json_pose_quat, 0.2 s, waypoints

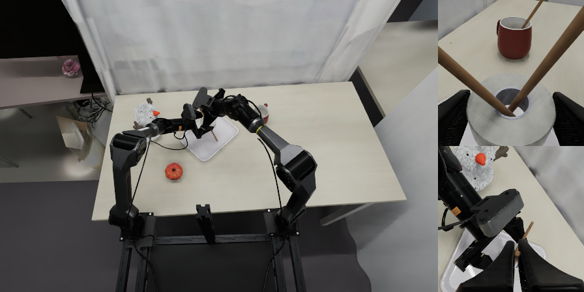R 382 6 303, 53 50 -68, 83 -47 30, 4. L 440 0 130, 31 -89 -33, -94 -33 2, 74. Camera -187 -41 1041, 48 -1 -88, -4 -100 -1
{"right": {"position": [0.382, 0.006, 0.303], "rotation": [0.066, -0.760, -0.512, -0.395], "gripper": 0.004}, "left": {"position": [0.440, 0.000, 0.130], "rotation": [0.338, 0.670, -0.468, 0.468], "gripper": 0.074}}

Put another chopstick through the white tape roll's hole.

{"right": {"position": [0.388, 0.004, 0.267], "rotation": [0.054, -0.754, -0.510, -0.411], "gripper": 0.000}, "left": {"rotation": [0.339, 0.669, -0.467, 0.468], "gripper": 0.033}}
